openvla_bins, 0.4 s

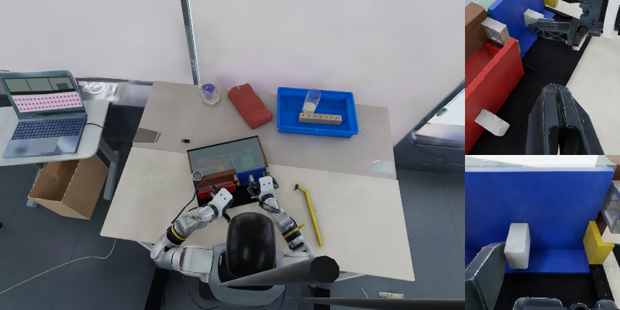R 111 100 1153, -23 -64 73, 97 -21 12, 81. L -1 171 1053, 59 -23 78, 69 64 -34, 0. Camera 1093, 1 -48 -88

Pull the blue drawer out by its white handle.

126 129 128 128 129 129 124 128 128 128 128 128 128 0
